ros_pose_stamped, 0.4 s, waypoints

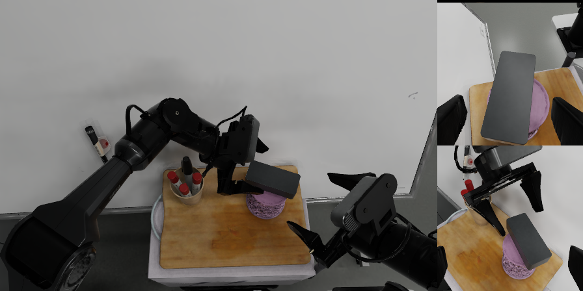R 161 -133 277, 61 54 -58, 67 -74 3, 100. L 263 -59 169, -12 -78 -61, -98 20 -7, 78. Camera 14 15 813, 43 1 -90, -2 -100 -2
right_pose: {position: {x: 0.1610, y: -0.1331, z: 0.2765}, orientation: {x: -0.825, y: -0.327, z: -0.434, w: 0.155}}
right_gripper: {position: 0.0998}
left_pose: {position: {x: 0.2630, y: -0.0590, z: 0.1685}, orientation: {x: 0.555, y: -0.706, z: 0.301, w: 0.321}}
left_gripper: {position: 0.0784}

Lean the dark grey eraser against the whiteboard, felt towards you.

right_pose: {position: {x: 0.1612, y: -0.1333, z: 0.2765}, orientation: {x: -0.825, y: -0.327, z: -0.434, w: 0.154}}
left_pose: {position: {x: 0.2504, y: -0.1039, z: 0.1341}, orientation: {x: 0.538, y: -0.720, z: 0.263, w: 0.349}}
left_gripper: {position: 0.0785}
